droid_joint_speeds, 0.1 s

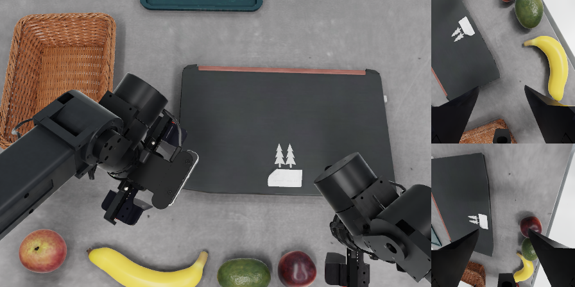R joints 37 63 54 -64 9 127, 196 -191 134, 31 6 -95, -95 3 -31, 88. L joints -37 94 80 -61 10 85, 267 69 136, 9 -30 -95, -83 50 -24, 80. Camera -3 -4 848, 42 -2 -91, -1 -100 1

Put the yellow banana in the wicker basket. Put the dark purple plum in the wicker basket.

[0.25, 0.11, 0.11, -0.20, -0.14, -0.18, 0.02, -0.33, -0.28, -0.32, -0.13, -0.20, -0.70, 0.14]
